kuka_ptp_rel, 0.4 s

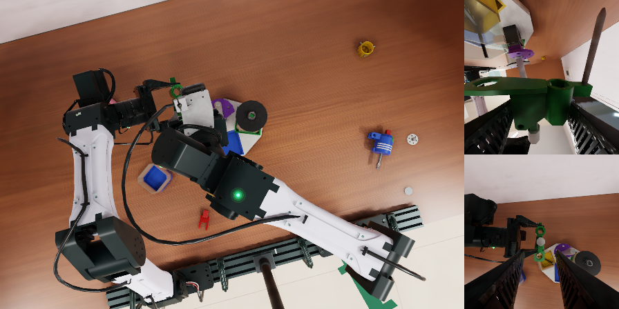R joints 47 109 108 -48 25 40, 390 75 268, 72 14 -68, 5 -99 -16, 48. L joints 1 126 100 -54 70 -87, 446 98 166, 8 -94 -32, 97 0 23, 71. Camera 263 22 888, 4 -1 -100, -26 -97 0

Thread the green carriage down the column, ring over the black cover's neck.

R: PTP_REL {A1 0.04, A2 0.02, A3 -0.01, A4 0.18, A5 -0.01, A6 -0.03}
R: GRIP(48.5)
L: PTP_REL {A1 0.26, A2 1.83, A3 -1.18, A4 0.32, A5 -2.36, A6 -0.26}
L: GRIP(60.4)
